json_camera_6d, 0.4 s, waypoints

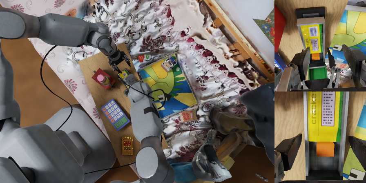R -23 -24 1258, -8 -9 99, 82 -57 1, 73. L -62 -117 1191, 34 41 84, 80 -60 -3, 50. Camera 1390, -1 -5 -100
{"right": {"position": [-0.023, -0.024, 1.258], "rotation": [-0.567, -0.814, -0.125, 0.819, -0.573, 0.014], "gripper": 0.073}, "left": {"position": [-0.062, -0.117, 1.191], "rotation": [-0.491, -0.686, 0.537, 0.800, -0.599, -0.034], "gripper": 0.050}}

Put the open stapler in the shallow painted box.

{"right": {"position": [-0.024, -0.025, 1.258], "rotation": [-0.567, -0.813, -0.131, 0.819, -0.573, 0.018], "gripper": 0.020}, "left": {"position": [-0.062, -0.117, 1.191], "rotation": [-0.491, -0.686, 0.537, 0.800, -0.599, -0.034], "gripper": 0.051}}
